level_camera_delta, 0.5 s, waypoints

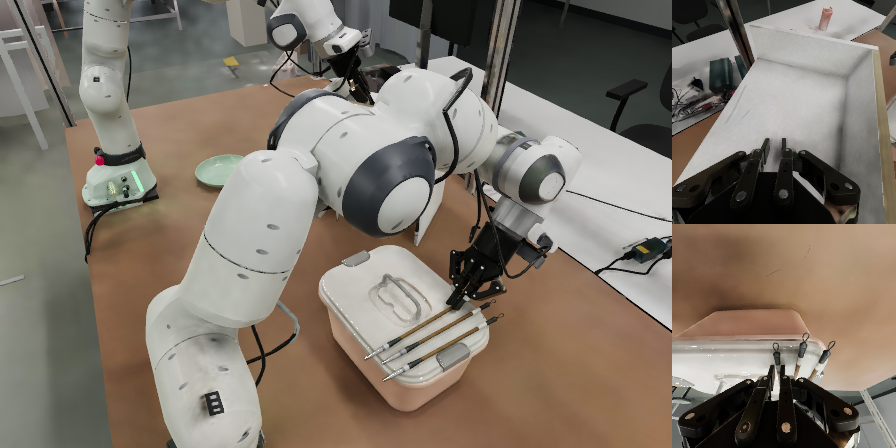R 232 698 639, -49 81 -33, 57 1 -82, 13. L 92 544 1210, 51 86 -7, -12 -1 -99, 23. Camera 878, 0 62 79, 100 1 0

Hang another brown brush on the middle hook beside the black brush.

R497467503501500498487 L501530504501500503501
